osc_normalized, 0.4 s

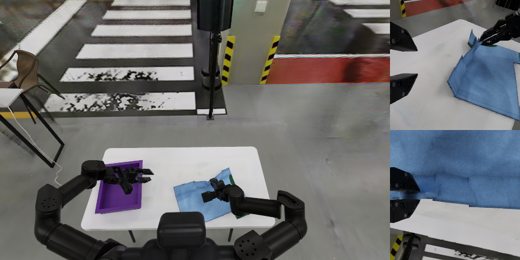R 488 -177 108, 65 24 -72, 67 26 70, 12. L 475 199 225, 30 -72 -63, -47 46 -75, 35. Camera -105 -48 1313, 65 -2 -76, -2 -100 0

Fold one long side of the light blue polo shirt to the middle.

[-0.129, -0.050, -0.192, 0.020, -0.027, -0.001, 1.00, 0.000, 0.000, 0.000, 0.000, 0.000, 0.000, 0.30]
